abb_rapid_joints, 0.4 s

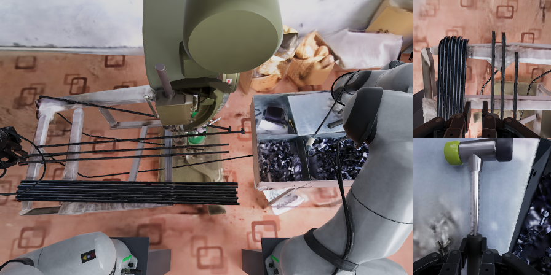R joints -13 42 -16 -108 14 153 30, 556 -637 144, 4 -12 -99, -93 -38 1, 22. L joints 19 -16 21 -151 8 135 -59, 313 570 344, 0 -1 -100, 100 6 0, 19. Camera 55 -19 1130, 38 0 -92, 0 -100 0
T_ROB_R: MoveAbsJ [-13.5,42.4,-15.9,-108.3,14.0,153.3,30.3], vmax, fine, tool0;
T_ROB_R: g_MoveTo 22.1;
T_ROB_L: MoveAbsJ [19.5,-16.3,21.1,-150.8,7.5,134.5,-59.1], vmax, fine, tool0;
T_ROB_L: g_MoveTo 18.8;

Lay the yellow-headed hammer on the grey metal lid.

T_ROB_R: MoveAbsJ [-13.2,43.7,-16.5,-106.4,13.6,154.4,31.8], vmax, fine, tool0;
T_ROB_R: g_MoveTo 0.0;
T_ROB_L: g_MoveTo 18.7;
